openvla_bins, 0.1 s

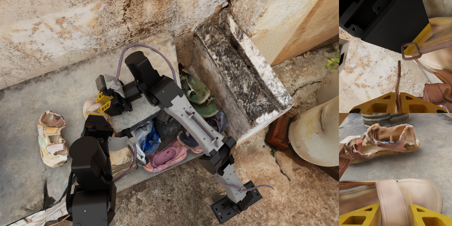R -213 -21 670, -91 41 9, -33 -84 42, 23. L -209 14 600, -28 -71 65, -41 70 59, 2. Camera 650, -2 -36 -93

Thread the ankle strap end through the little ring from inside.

128 128 128 128 128 128 43 128 128 128 128 128 128 0
